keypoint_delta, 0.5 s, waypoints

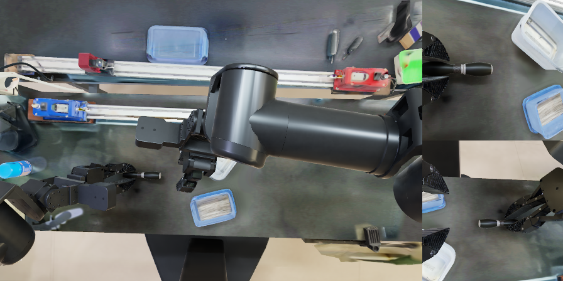R -73 712 -69, -33 86 -39, 4 42 91, 48. L -228 822 -83, 48 87 7, -3 10 -99, 21. Camera 861, -1 100 1, 100 1 0

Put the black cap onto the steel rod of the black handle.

R501500501500498498500502506 L501514511494499500493507459
